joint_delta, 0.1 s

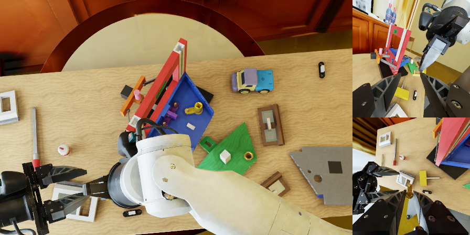R joints -82 -77 35 -104 99 36 -69, 239 117 217, 10 43 -90, 8 -90 -42, 16. L joints 87 -40 -45 -61 -52 -25 -68, 261 170 203, 18 -96 -22, -90 -25 36, 43. Camera 110 14 1064, 29 -4 -96, -12 -99 0

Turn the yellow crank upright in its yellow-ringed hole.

R500556492450452508491484 L448474503509515544517499
